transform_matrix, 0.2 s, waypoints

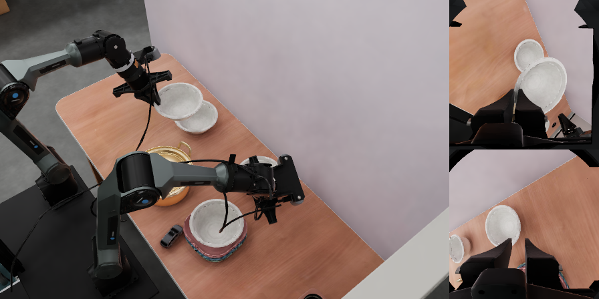R 402 -232 106, 34 27 -90, -30 -88 -38, 25. L 316 145 183, 32 -19 -93, 76 -53 37, 8. Camera -38 -667 1086, 36 49 -79, 81 -59 0
right matrix: 0.891 -0.300 0.342 0.402 -0.399 -0.877 0.270 -0.232 0.219 -0.376 -0.900 0.106; gripper: 0.025
left matrix: 0.564 0.762 0.319 0.316 0.826 -0.530 -0.192 0.145 0.023 0.372 -0.928 0.183; gripper: 0.008

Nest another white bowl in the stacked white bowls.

right matrix: 0.905 -0.255 0.341 0.419 -0.358 -0.889 0.285 -0.230 0.230 -0.380 -0.896 0.093; gripper: 0.026
left matrix: 0.634 0.718 0.285 0.305 0.773 -0.598 -0.211 0.105 0.019 0.355 -0.935 0.183; gripper: 0.006
